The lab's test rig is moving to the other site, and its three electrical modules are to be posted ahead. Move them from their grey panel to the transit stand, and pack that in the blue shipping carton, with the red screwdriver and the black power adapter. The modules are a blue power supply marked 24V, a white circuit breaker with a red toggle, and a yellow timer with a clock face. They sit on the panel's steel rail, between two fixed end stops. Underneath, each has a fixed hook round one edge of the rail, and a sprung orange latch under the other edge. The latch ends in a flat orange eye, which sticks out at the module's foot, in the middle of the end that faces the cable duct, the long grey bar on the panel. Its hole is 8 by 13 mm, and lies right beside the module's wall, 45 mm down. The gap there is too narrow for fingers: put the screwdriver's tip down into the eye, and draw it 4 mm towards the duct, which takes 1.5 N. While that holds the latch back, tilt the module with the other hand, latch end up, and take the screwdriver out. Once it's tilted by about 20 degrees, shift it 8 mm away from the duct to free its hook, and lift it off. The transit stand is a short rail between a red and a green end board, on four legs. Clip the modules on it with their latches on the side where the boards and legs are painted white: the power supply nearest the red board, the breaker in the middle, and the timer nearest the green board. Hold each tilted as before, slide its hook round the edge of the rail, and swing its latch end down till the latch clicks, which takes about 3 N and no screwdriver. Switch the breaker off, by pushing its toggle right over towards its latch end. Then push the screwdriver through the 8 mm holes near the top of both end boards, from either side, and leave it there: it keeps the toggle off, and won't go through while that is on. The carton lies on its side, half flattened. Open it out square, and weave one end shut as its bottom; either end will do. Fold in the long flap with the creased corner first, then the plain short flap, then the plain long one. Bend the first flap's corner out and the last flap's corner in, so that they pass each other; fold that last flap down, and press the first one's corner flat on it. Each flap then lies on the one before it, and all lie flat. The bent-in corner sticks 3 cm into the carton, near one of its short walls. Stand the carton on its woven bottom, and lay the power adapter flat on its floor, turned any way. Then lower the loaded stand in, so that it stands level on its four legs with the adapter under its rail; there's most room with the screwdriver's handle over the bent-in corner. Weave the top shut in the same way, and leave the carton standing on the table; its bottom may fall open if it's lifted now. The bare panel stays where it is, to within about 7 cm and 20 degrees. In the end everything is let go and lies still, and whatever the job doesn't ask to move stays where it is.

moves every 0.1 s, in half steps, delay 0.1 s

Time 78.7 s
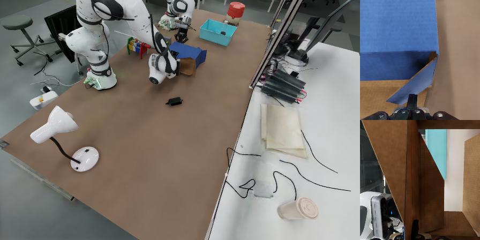C554 R509678533543500590500600500003e432569457 L512696579477583448409501541000e513557680

L502502478
L501500490
hold
hold
hold
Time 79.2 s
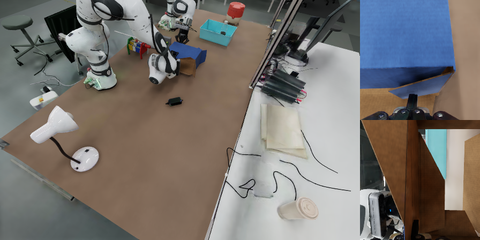C554 R509678533543500590500600500003e432569457 L513696576477583449409501541000e514558678

hold
hold
hold
L511502507502498498500
L522504516506498497500
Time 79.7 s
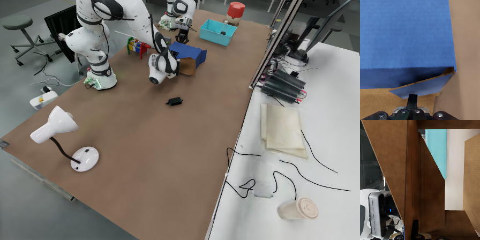C554 R509678533543500590500600500003e432569457 L513696576478583449409501541000e514558679

L548508540514500495500
L566510556517500492500
L569522550516500494500
L555534529512500495500
L542550498506500497500
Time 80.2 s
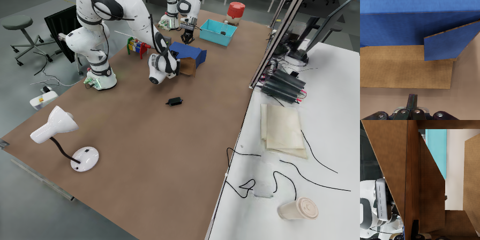C554 R509678533543500590500600500003e432569457 L527699585482589458409501540000e514557681

L534558483
L523550470
L519540468
L498510458
L483494453
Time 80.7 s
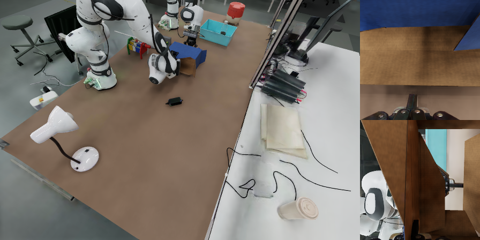C554 R509678533543500590500600500003e432569457 L534711579483590459409501540000e522565672

L473476452
L478470458
L487474467
L489480473
L503490492
